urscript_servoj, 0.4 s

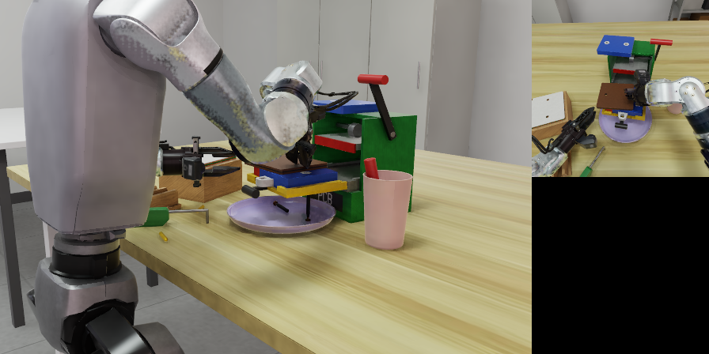R joints -46 -14 19 6 90 64 -57, 352 -5 111, 54 33 -77, -24 94 23, 21. L joints -19 62 -66 -2 33 10 42, 297 123 97, 85 -53 -1, 1 0 100, 22. Camera -265 -676 291, 61 76 -22, 78 -62 0
servoj([-0.8098, -0.2390, 0.3230, 0.1105, 1.5658, 1.1153, -0.9989]) # right
rq_move(192) # right
servoj([-0.3353, 1.0764, -1.1596, -0.0429, 0.5711, 0.1811, 0.7327]) # left
rq_move(190) # left

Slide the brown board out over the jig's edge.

servoj([-0.8421, -0.2454, 0.2764, 0.0875, 1.6861, 1.1638, -1.1203]) # right
rq_move(195) # right
rq_move(188) # left
